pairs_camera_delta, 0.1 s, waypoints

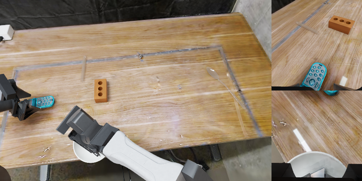R -168 188 709, -51 15 85, 50 -75 43, 29. L -418 50 764, 59 -22 77, 64 71 -29, 74. Camera 753, 0 -49 -87

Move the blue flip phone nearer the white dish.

R: position x=-1 y=-1 z=-1 rotation rx=+0.1 ry=-0.2 rz=+0.2 grip=-10 | L: position x=+21 y=-20 z=+25 rotation rx=-1.2 ry=-2.6 rz=+0.4 grip=-1
